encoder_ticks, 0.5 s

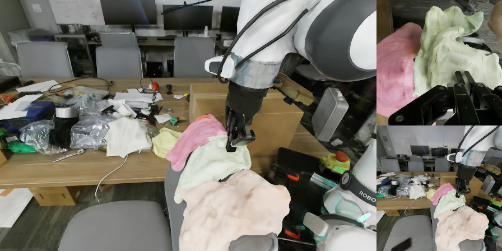R joints 14 -26 10 -153 5 130 -14, 359 157 369, 4 1 -100, -55 83 -1, 7. Camera 303 507 665, 37 -73 -58, -88 -47 3
2205,1753,2163,306,2102,3526,1888,7

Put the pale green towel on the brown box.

2203,1738,2159,363,2101,3427,1886,0
